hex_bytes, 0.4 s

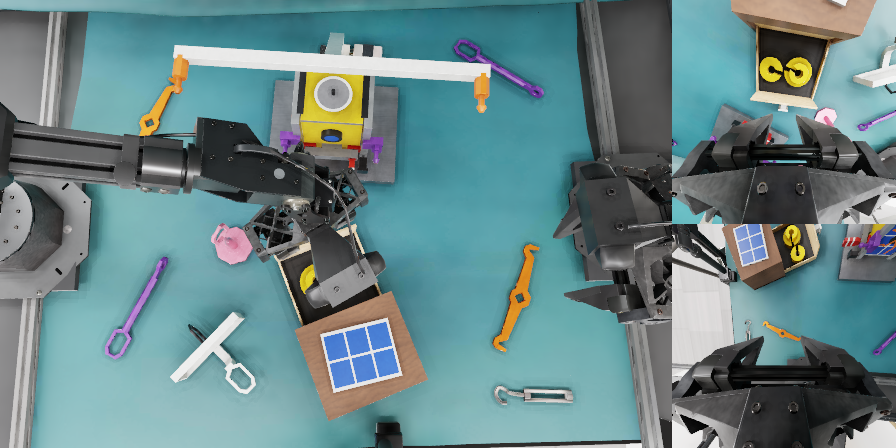R 265 564 69, -40 90 -14, -3 14 99, 63. L -32 682 130, 3 100 -3, -87 1 -50, 39. Camera 778, 0 98 20, 100 0 0

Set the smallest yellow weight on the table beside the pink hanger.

80080080080080080000094389F8647E17AC69B5CE
